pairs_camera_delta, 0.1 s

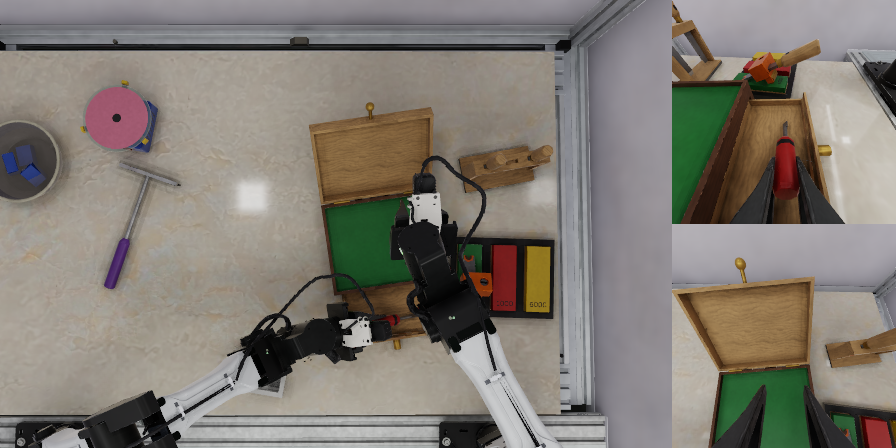R 129 -29 1043, -8 -68 73, 100 -7 4, 38. L 82 182 1167, 88 -12 46, 15 99 -4, 19. Camera 1230, 1 -5 -100

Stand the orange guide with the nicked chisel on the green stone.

R: position x=-21 y=-38 z=-14 rotation rx=+4.4 ry=+0.8 rz=-1.8 grip=-1 | L: position x=+0 y=+0 z=+1 rotation rx=+0.1 ry=+0.0 rz=-0.1 grip=-19
